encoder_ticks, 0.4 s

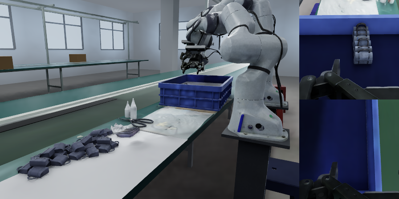R joints -19 12 -2 -112 27 110 51, 545 -401 225, -4 46 -89, 100 9 0, 88. L joints -54 51 -5 -61 29 62 27, 405 -86 192, -8 82 -57, 100 10 -1, 88. Camera -114 1270 335, 51 -83 -22, -85 -52 0
1834,2185,2027,774,2352,3299,2630,88,1438,2629,1988,1357,2377,2753,2356,88

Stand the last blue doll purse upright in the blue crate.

1834,2185,2027,774,2352,3299,2630,88,1430,2639,1997,1379,2381,2747,2363,88
